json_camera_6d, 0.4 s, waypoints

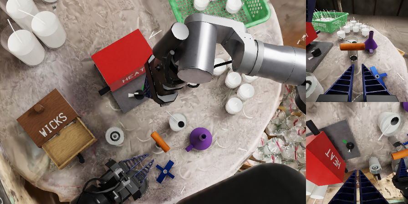R -16 -24 921, -30 25 92, 26 95 -18, 7. L -11 153 959, 74 -56 38, 65 75 -15, 19. Camera 1044, 0 -20 -98
{"right": {"position": [-0.016, -0.024, 0.921], "rotation": [0.919, -0.185, 0.349, 0.259, 0.949, -0.179], "gripper": 0.007}, "left": {"position": [-0.011, 0.153, 0.959], "rotation": [0.196, -0.355, -0.914, 0.648, 0.746, -0.151], "gripper": 0.019}}

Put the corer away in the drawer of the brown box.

{"right": {"position": [-0.016, -0.024, 0.921], "rotation": [0.917, -0.184, 0.353, 0.259, 0.949, -0.180], "gripper": 0.006}, "left": {"position": [-0.005, 0.147, 0.963], "rotation": [0.196, -0.353, -0.915, 0.650, 0.745, -0.149], "gripper": 0.018}}
